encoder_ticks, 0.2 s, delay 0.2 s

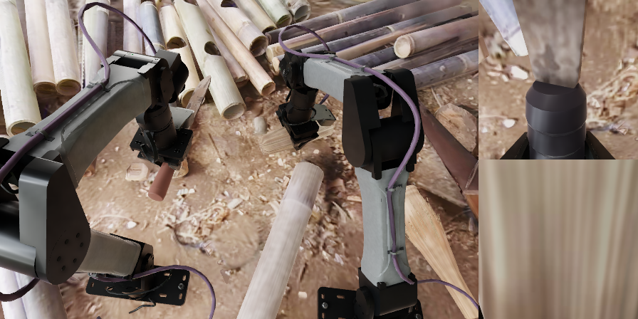R joints 21 133 102 -60 0 84, 409 -71 13, -1 0 -100, -89 -46 1, 58. L joints -9 79 63 -74 0 -1, 217 197 141, -1 0 -100, -13 -99 0, 29. Camera -104 18 705, 52 6 -85, 12 -99 1
2284,3558,3212,1363,2048,3000,58,1951,2944,2761,1203,2051,2037,29

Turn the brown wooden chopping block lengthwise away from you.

2281,3520,3353,1181,2043,2983,17,1953,2945,2763,1204,2050,2033,0
